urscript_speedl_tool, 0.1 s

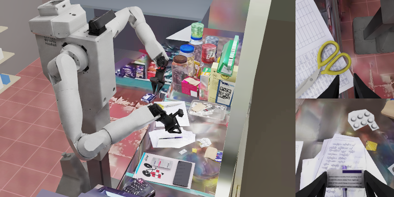R 181 1206 1446, 70 71 11, 8 8 -99, 51. L 53 1179 1790, -21 87 -45, -90 1 44, 19. Base. Head 0 59. Camera 1284, 0 56 83, 100 0 0

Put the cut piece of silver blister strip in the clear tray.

speedl(in_tool([0.025, -0.129, 0.084, 0.23, -0.09, -0.12]), a=5) # right
rq_move(123) # right
speedl(in_tool([0.000, 0.000, 0.000, 0.00, 0.00, 0.00]), a=5) # left
rq_move(197) # left
set_base([0.000, 0.000, 0.00])
set_head([0.00, 0.00])
